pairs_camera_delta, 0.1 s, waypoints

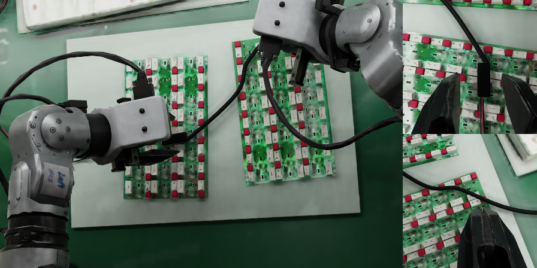R 92 -109 846, -48 -5 87, 24 -97 7, 0. L -39 1 876, 73 0 69, 15 98 -16, 37. Camera 873, -21 -11 -97

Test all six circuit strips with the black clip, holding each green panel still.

R: position x=+0 y=+0 z=+0 rotation rx=-0.2 ry=-0.5 rz=+0.0 | L: position x=+2 y=+6 z=+8 rotation rx=+0.2 ry=+0.2 rz=+0.4 grip=-1
